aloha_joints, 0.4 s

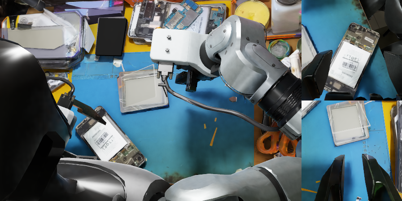R joints -47 -50 33 -22 15 46 64, 240 -50 81, 0 62 -78, 100 -2 -2, 20. L joints -25 94 -43 -38 -30 3 -50, 115 96 73, -21 -65 -73, -95 31 1, 66. Camera 5 -201 729, 26 28 -92, 13 -96 -26
[-0.439, 1.632, -0.751, -0.670, -0.523, 0.058, -0.876, 0.81, -0.821, -0.867, 0.569, -0.385, 0.264, 0.804, 1.115, 0.24]

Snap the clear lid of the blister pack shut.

[-0.440, 1.632, -0.751, -0.665, -0.526, 0.054, -0.881, 0.80, -0.892, -0.815, 0.638, -0.405, 0.236, 0.907, 1.094, 0.24]
